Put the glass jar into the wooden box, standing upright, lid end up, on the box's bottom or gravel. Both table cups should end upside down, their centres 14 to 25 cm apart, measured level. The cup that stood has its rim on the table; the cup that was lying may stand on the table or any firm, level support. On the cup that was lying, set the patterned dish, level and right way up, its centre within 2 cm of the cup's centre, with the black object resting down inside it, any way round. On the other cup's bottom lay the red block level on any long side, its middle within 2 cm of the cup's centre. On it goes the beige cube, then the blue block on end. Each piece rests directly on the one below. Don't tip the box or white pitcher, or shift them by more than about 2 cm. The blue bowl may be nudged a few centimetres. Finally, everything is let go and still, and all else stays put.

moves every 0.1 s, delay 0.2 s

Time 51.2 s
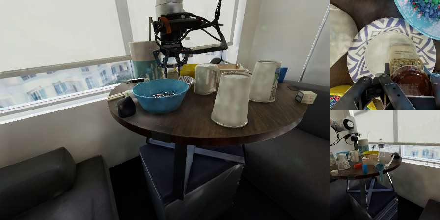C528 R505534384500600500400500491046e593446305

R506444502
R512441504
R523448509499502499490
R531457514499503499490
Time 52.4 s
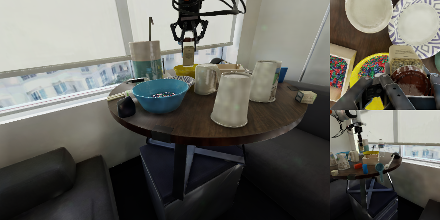C528 R524513397500600501400500506046e601442304

R546495512499509501490
R545495512500510502490
R544496513500511502490
R544496512500511502490
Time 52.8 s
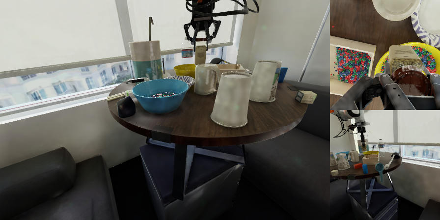C528 R539514403501600500401501516045e606441304

R544495511500511501490
R544495511500512501490
R544494510501513501490
R545494510501514501490
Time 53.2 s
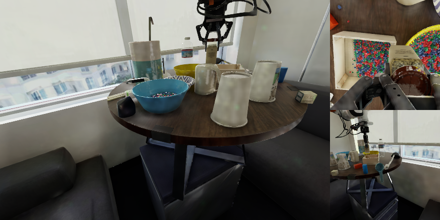C528 R551515408501600499404501526045e609440304

R544498507501515501490
R543501505501515501490
R529513501501511501490
R516520498501506501490
